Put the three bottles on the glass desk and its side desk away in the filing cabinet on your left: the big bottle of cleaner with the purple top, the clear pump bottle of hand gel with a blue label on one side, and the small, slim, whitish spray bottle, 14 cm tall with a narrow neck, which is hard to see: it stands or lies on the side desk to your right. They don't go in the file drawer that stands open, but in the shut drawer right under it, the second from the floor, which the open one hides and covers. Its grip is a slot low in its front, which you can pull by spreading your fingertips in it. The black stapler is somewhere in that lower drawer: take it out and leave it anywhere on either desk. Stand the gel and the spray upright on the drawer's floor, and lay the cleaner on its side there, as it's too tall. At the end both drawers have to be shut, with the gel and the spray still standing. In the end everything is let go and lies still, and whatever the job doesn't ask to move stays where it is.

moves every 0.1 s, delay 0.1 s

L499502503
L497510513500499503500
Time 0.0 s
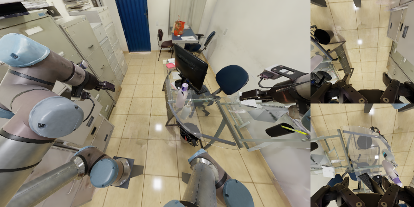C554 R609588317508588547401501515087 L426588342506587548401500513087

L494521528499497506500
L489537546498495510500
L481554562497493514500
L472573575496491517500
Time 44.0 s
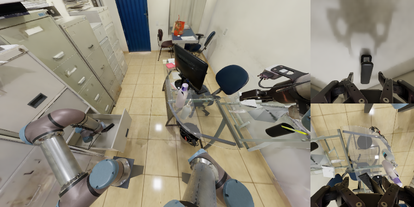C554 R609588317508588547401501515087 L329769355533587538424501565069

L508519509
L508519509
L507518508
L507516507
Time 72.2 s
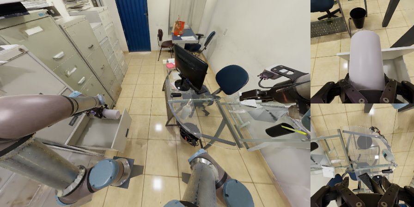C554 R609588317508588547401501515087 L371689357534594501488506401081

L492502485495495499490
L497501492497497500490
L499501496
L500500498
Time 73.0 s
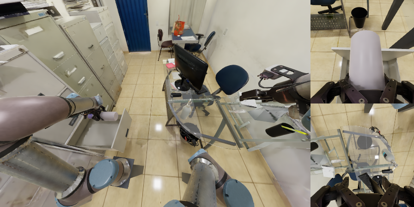C554 R609588317508588547401501515087 L368689352534594498496499400081

L482540521
L471567533
L462594540
L456620542
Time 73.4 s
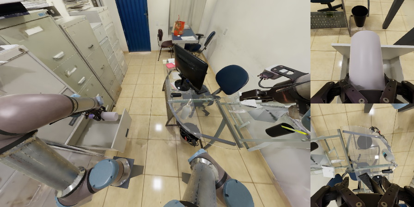C554 R609588317508588547401501515087 L364697356534594498496499400081

L465600532
L464615527
L466626519
L474602513
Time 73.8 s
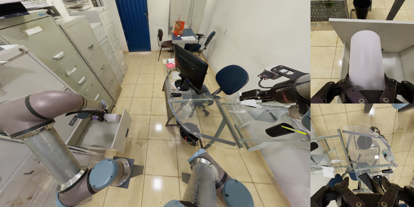C554 R609588317508588547401501515087 L355723364534594498496499400081

L476612507
L479611501
L482607497
L487589495
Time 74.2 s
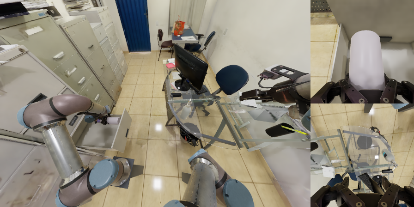C554 R609588317508588547401501515087 L349749366534594498496499400081

L492563495
L496538497
L498521498
L499511499
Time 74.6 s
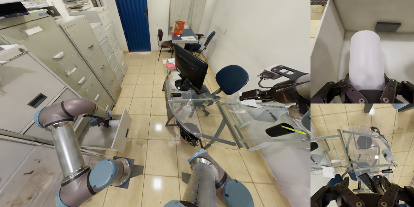C554 R609588317508588547401501515087 L346766365534594498496499400081

L499506500
L499503500
L499502500
hold
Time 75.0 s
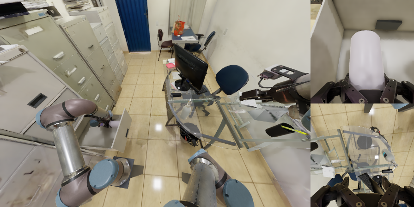C554 R609588317508588547401501515087 L346768365534594498496499400081

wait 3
L501500501
L501501501
L501502501
L500502500
L500503500
L500504500
L500504500
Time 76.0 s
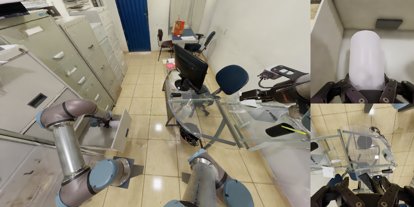C554 R609588317508588547401501515087 L346769365534594498496500400081

L501504500
L501504500
L501504500
L500504500
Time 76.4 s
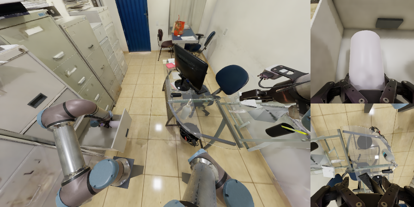C554 R609588317508588547401501515087 L346770365534594498496500400081

L500504500
L500504500
L500503500
L500503500
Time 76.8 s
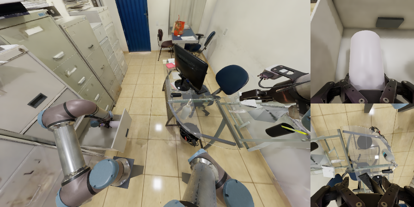C554 R609588317508588547401501515087 L346771365534594498496500400081

L500503500
L501503500
L501503500
L500503500
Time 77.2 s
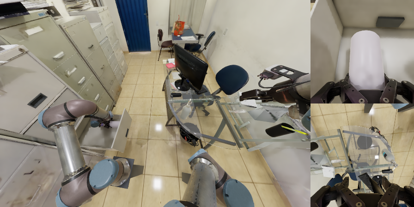C554 R609588317508588547401501515087 L346771365534594498496500400081

L500504500
L500504500
L500504500
L500504500
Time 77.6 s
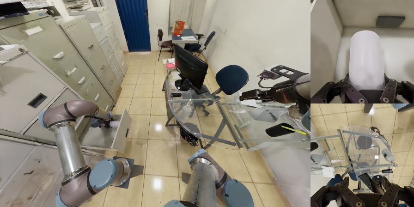C554 R609588317508588547401501515087 L346772365534594498496500400081

L500503500
L500503500
L500503500
L500503500
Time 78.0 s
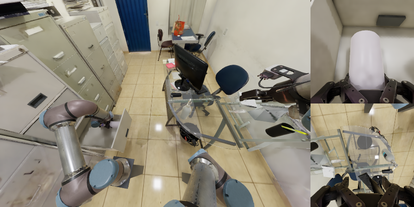C554 R609588317508588547401501515087 L346773365534594498496500400081

L500504500
L501504500
L501504500
L501504500
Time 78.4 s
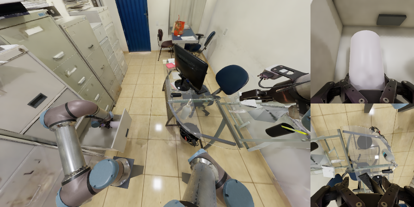C554 R609588317508588547401501515087 L346773365534594498496500400081

L501504500
L500500500
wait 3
L500499499500500500514
L500499499500500500507
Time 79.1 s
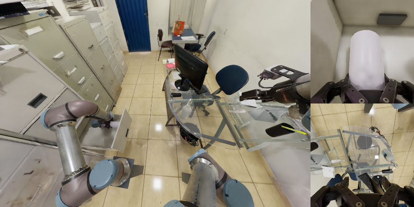C554 R609588317508588547401501515087 L346774365534594498496500400081

L500499499500500500507
L500499499500500500507
L500499499500500500506
hold
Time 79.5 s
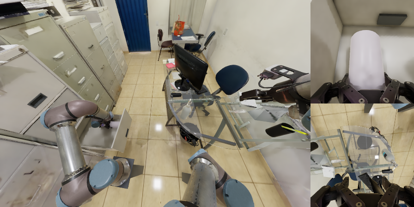C554 R609588317508588547401501515087 L346774365534594499496500400087

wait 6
L498495500
L497489500
L493476500
L489465500
L484451500
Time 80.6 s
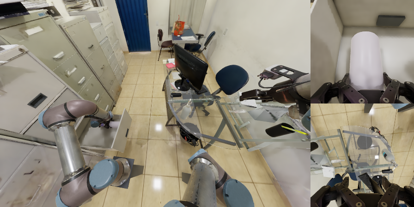C554 R609588317508588547401501515087 L345771365534594499496500400087

L480440500
L480428500
L482420500
L492414499
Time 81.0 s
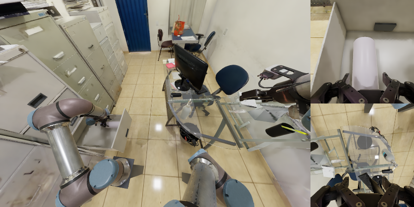C554 R609588317508588547401501515087 L341757366534594499496500400087

L501412499
L510411498
L516410498
L521410498
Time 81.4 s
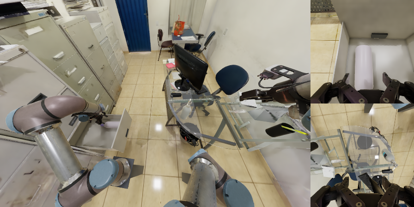C554 R609588317508588547401501515087 L339737365534594499496500400087

L518432498
L519432498
L519431498
L521424499
